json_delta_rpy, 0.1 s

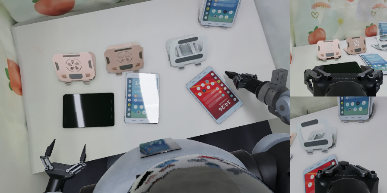R 299 -349 42, 64 30 -71, 8 -94 -33, 0. L 164 264 140, 87 -36 -34, -38 -93 0, 102. Camera 99 23 1005, 18 -4 -98, -22 -98 0

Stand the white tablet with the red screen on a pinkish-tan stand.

{"right": {"position": {"x": -0.2, "y": 0.4, "z": -0.9}, "rotation": {"roll": 0.1, "pitch": 0.1, "yaw": -0.1}}}
